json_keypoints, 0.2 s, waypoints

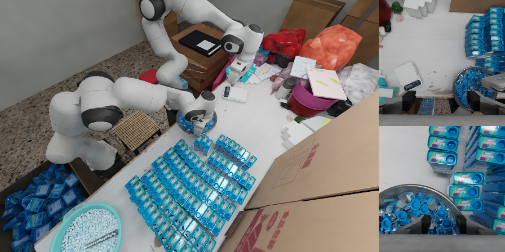R 355 231 160, -1 0 -100, 25 -97 0, 42. L 364 508 361, -1 -2 -100, 2 -100 2, 78. Camera 623 -193 957, -36 39 -85, 74 68 0
{"right": {"points": [356.1, 231.0, 279.7, 347.5, 261.0, 159.8, 363.0, 201.3, 159.6]}, "left": {"points": [364.4, 510.4, 481.4, 364.9, 459.0, 362.4, 362.5, 557.0, 360.5]}}

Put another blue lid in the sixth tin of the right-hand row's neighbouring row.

{"right": {"points": [349.7, 261.1, 272.2, 341.5, 290.3, 152.1, 356.3, 230.6, 152.3]}, "left": {"points": [364.5, 510.3, 481.4, 365.0, 459.0, 362.4, 362.6, 557.0, 360.5]}}
